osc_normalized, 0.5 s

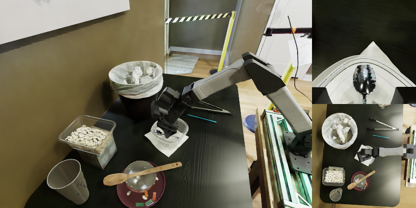R 518 64 51, 47 24 -85, 44 -90 0, 30. Camera 346 560 637, 33 -72 -61, -92 -39 -4

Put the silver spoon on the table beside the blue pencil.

[-0.002, 0.007, 0.002, 0.007, -0.001, 0.000, 0.19]
